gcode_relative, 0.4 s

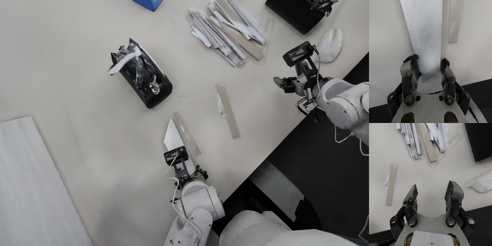R 272 -436 115, 59 -16 -79, -26 -97 0, 73. L 258 2 26, 22 -9 -97, -38 -93 0, 51. Camera 350 -67 853, 5 -5 -100, -70 -71 0

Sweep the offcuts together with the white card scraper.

T1 G91 G1 X0.0 Y0.0 Z0.0 A0.0 B0.0 C0.0 S72.0
T2 G91 G1 X0.9 Y1.4 Z-10.2 A0.0 B0.0 C0.0 S47.2
